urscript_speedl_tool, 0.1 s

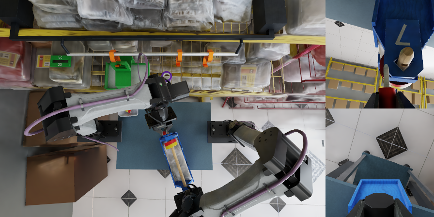R 93 673 -265, 9 97 -24, -95 0 -33, 22. L -8 630 -10, 12 76 -64, 94 12 32, 13. Camera 775, -2 99 13, 100 2 0

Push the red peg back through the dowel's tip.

speedl(in_tool([0.000, 0.000, 0.000, 0.00, 0.00, 0.00]), a=5) # right
rq_move(198) # right
speedl(in_tool([0.003, 0.003, 0.002, 0.02, -0.05, -0.05]), a=5) # left
rq_move(255) # left
